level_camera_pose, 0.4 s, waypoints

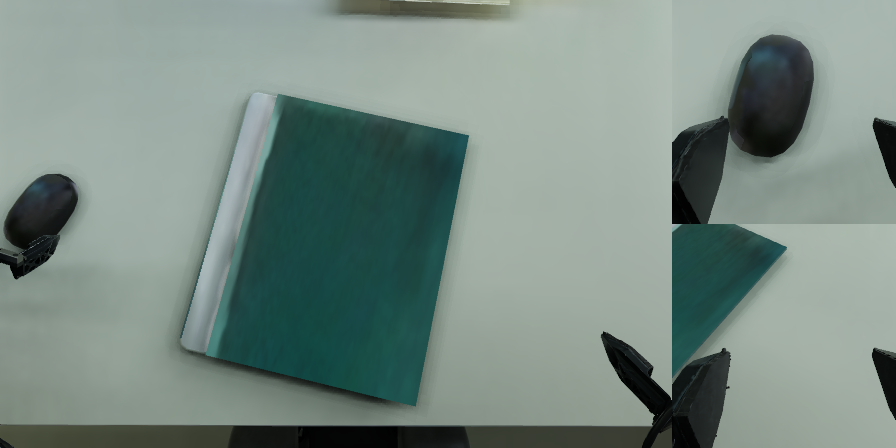R 284 520 19, -35 60 72, 92 9 38, 80. L -365 633 130, 19 81 56, 95 -2 -30, 80. Camera 702, 0 98 21, 100 0 0
R571630255465560572592509538080 L409658282519581556595498470080

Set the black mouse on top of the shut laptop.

L403659281517581556596498473080
